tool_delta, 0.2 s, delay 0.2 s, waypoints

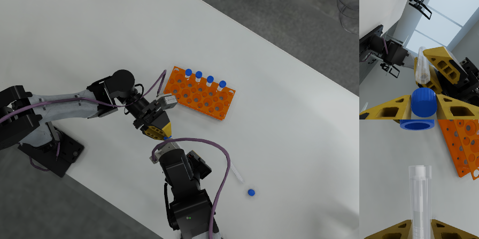R 25 786 -38, 4 91 41, 70 -32 64, 13. L -38 786 29, 69 5 -72, 39 -86 31, 20. Camera 971, 0 100 9, 100 0 0

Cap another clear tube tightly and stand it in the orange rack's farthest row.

R500501499500500500487 L501500514502498494488
